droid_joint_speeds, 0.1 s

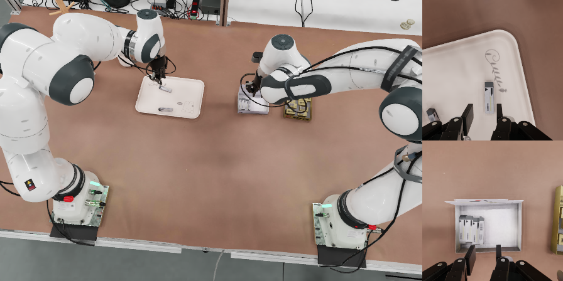R joints 29 13 8 -128 -8 147 43, 457 -173 124, 12 1 -99, 4 -100 0, 32. L joints -54 25 28 -118 -16 138 -89, 522 270 86, 0 0 -100, 96 -27 0, 34. Camera -210 -8 1085, 41 2 -91, 9 -100 2

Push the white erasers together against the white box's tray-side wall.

[0.09, 0.21, -0.06, -0.02, -0.36, 0.33, 0.39, 0.72, 0.00, 0.00, 0.00, 0.00, 0.00, 0.00, 0.00, 0.61]
